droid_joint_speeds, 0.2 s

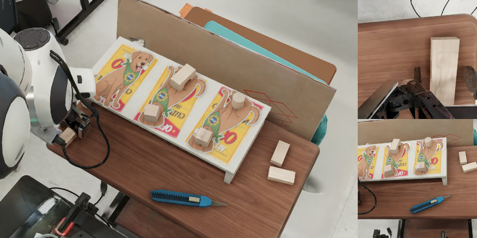R joints 23 30 7 -127 -11 157 39, 469 277 18, 0 0 -100, 3 100 0, 54. Camera 173 -236 962, 43 28 -86, 55 -83 0

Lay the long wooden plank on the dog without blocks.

[0.00, 0.00, 0.00, -0.01, 0.00, 0.01, 0.00, 0.38]
